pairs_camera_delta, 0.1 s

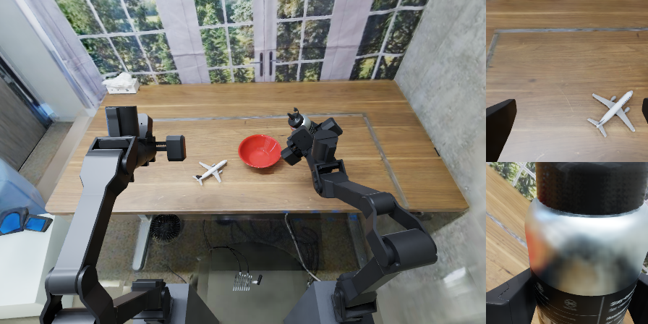R 200 -105 823, -6 -67 74, 73 -53 -42, 50. L -233 -46 688, 1 -22 98, 100 -2 -2, 86. Camera 795, -3 -62 -79

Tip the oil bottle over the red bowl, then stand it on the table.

R: position x=+53 y=+20 z=-15 rotation rx=-1.2 ry=-8.3 rz=+18.8 grip=-6 | L: rotation rx=+0.0 ry=+0.0 rz=+0.1
